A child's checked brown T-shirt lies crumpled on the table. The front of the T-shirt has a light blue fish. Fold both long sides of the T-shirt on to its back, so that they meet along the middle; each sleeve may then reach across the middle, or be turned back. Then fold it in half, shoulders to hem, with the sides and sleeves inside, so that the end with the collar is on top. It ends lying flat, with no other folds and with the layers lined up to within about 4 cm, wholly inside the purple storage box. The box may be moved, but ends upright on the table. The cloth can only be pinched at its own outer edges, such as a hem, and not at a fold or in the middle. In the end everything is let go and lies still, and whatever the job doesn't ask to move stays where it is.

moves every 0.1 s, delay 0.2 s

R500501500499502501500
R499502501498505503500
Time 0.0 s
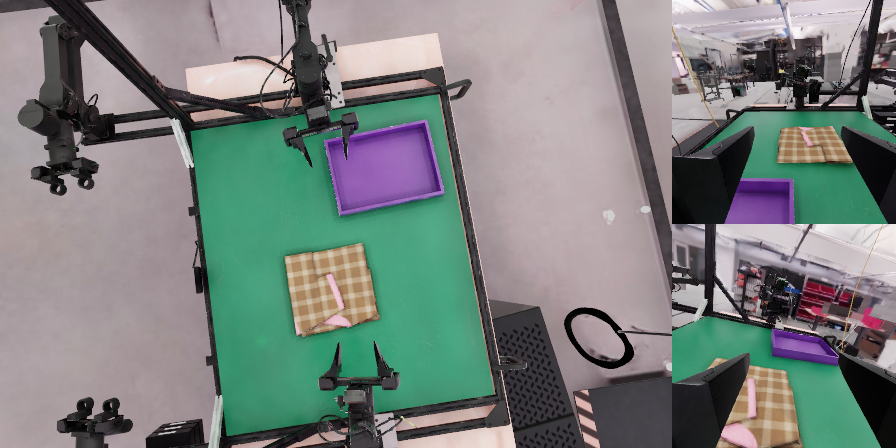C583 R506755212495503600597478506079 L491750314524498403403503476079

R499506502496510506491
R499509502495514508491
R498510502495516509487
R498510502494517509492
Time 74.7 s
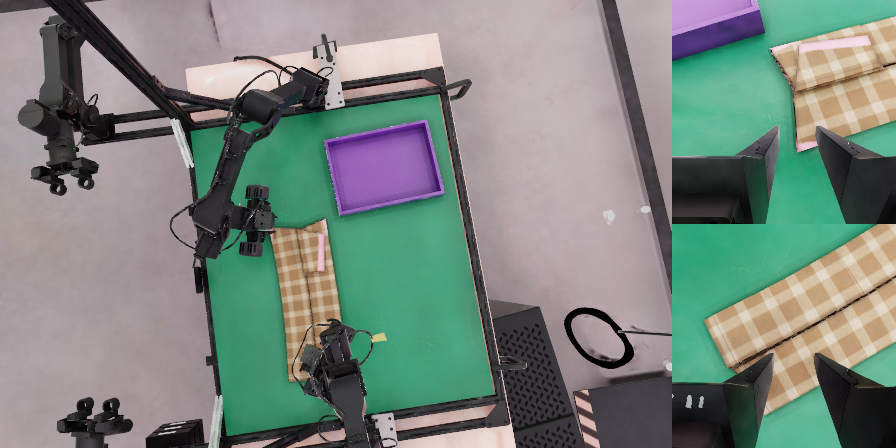C583 R484787203467593515539500592036 L455788283553585498490504401033

R502502487497490507500 L502502498
R502503487497490507500 L502502499
R503503487496491507500 L502502499
R503502488497491507500 L501502499
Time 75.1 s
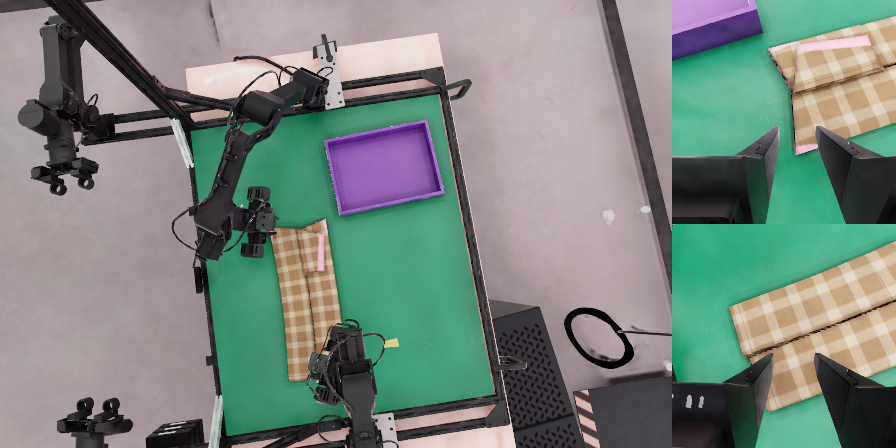C583 R485788198456590505526507596036 L455789282553585498490504401033

R501502492498493504500
R501502492498494504500
R502501493498494504500 L501501499
R502501492498494505500
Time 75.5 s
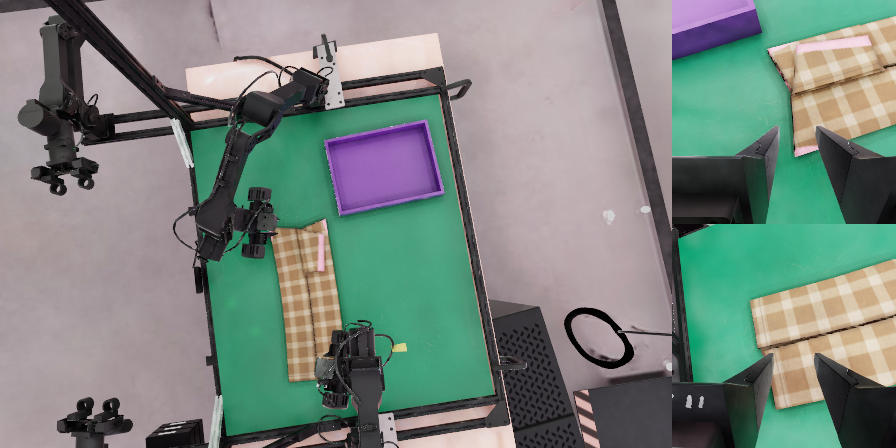C583 R486789194448585497514512598036 L456790282553585498490504401033

R501501492499494504500
R501501494499494504500 L501500499
R501501495498496503500
R501501496499497502500
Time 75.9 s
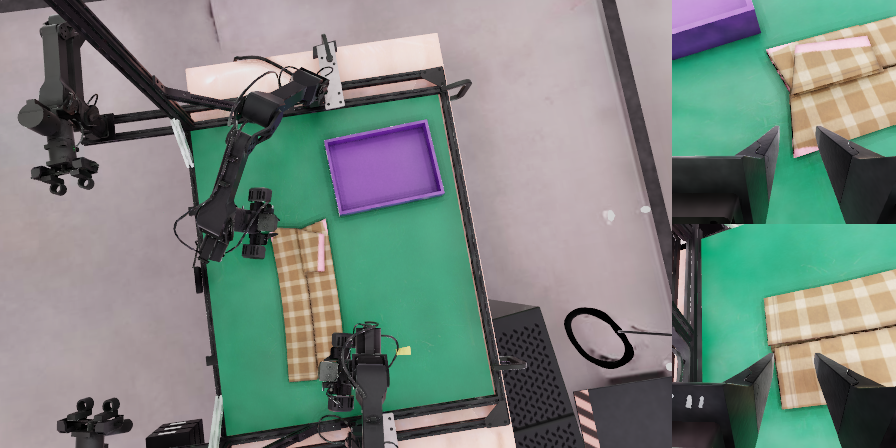C583 R486789191444582491506515599036 L456790282553585498490504401033

R500501495499496502500 L500501500
R501501495499497503500 L501501500
R501501495499496503500 L501502499
R501501495498496503500
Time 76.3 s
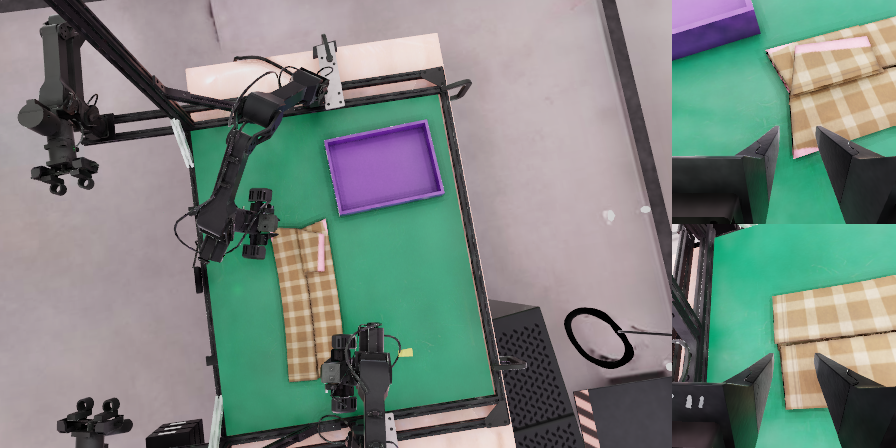C583 R487790189442580486499517599036 L456790281553585498490504401033

R501501495499496503500
R501501495499496503500 L501501500
R501500497499497502500
R501500497499497502500 L501501499
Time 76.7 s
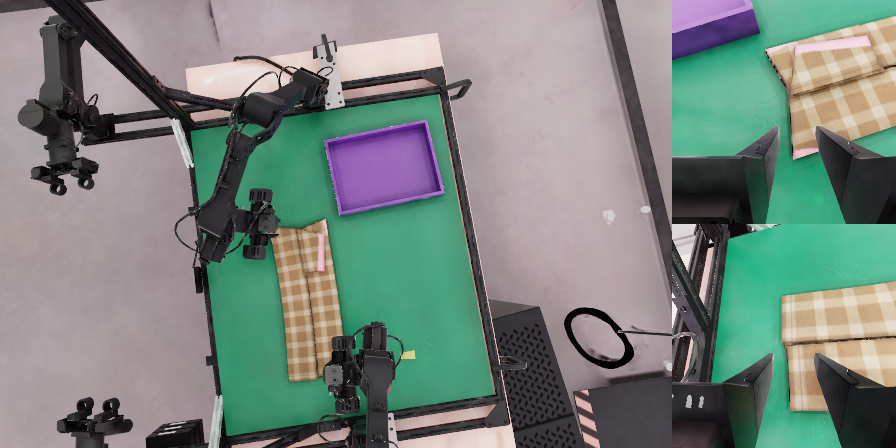C583 R487790187440578482494518598036 L456790281553585498489504401033

R501501496499497503500 L501501498
R501501495499497503500 L501501499
R500500497
hold
